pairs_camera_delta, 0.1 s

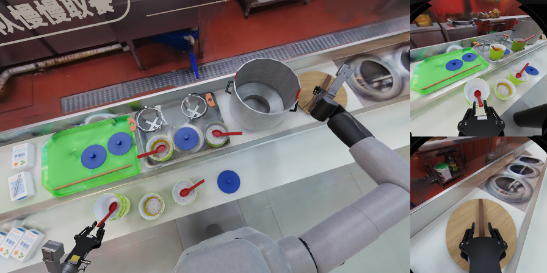R 554 -215 903, 46 -43 78, 82 53 -19, 40. L -394 330 713, 16 -52 84, 98 19 -7, 24. Camera 845, 0 -34 -94

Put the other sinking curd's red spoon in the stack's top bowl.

R: position x=+0 y=+0 z=+0 rotation rx=+0.0 ry=+0.0 rz=+0.1 grip=+1 | L: position x=-1 y=+0 z=-5 rotation rx=+0.1 ry=-0.1 rz=+0.3 grip=-1
